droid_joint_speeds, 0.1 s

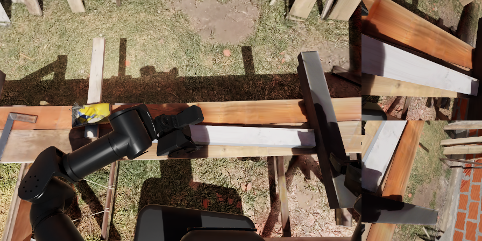R joints 11 -30 -42 -143 19 81 87, 358 -433 193, 75 30 -59, 37 -93 -1, 105. L joints -62 42 -69 -113 56 57 -21, 443 -4 78, 15 -65 -74, -98 -22 -1, 105. Camera 159 60 1014, 33 -1 -94, -2 -100 0

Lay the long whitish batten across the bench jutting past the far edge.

[0.00, 0.00, 0.00, 0.00, 0.00, 0.00, 0.00, 0.00, -0.14, -0.73, -0.21, 0.66, -0.83, -0.30, -1.03, 0.00]
